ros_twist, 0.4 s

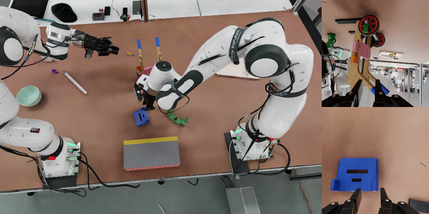R 204 46 66, -7 31 -95, 97 25 1, 37. L 499 188 221, -18 -92 -34, 98 -16 -10, 25. Camera -264 -18 1050, 42 -2 -91, -8 -100 -1

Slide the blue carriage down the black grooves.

right_twist: {linear: {x: -0.002, y: 0.007, z: -0.018}, angular: {x: 0.00, y: 0.00, z: 0.00}}
right_gripper: {position: 0.038}
left_twist: {linear: {x: 0.000, y: 0.000, z: 0.000}, angular: {x: 0.00, y: 0.00, z: 0.00}}
left_gripper: {position: 0.025}
